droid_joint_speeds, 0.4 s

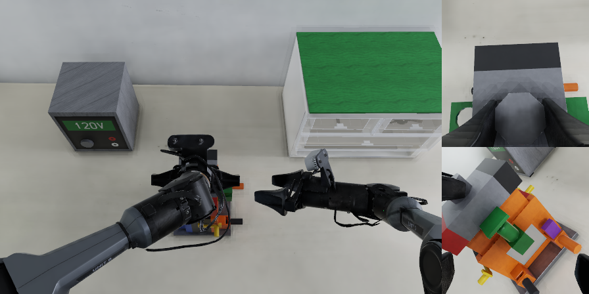R joints 0 101 -42 91 64 -101, 318 -99 159, 27 89 -36, 64 -45 -62, 99. L joints -52 97 -74 34 54 -66, 329 56 201, 58 3 -82, 1 -100 -2, 36. Camera 4 4 865, 51 0 -86, 1 -100 0

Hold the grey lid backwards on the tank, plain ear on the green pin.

[0.00, 0.00, 0.00, 0.00, 0.00, 0.00, 0.00, 0.00, 0.00, 0.01, 0.00, -0.01, 0.00, 1.00]
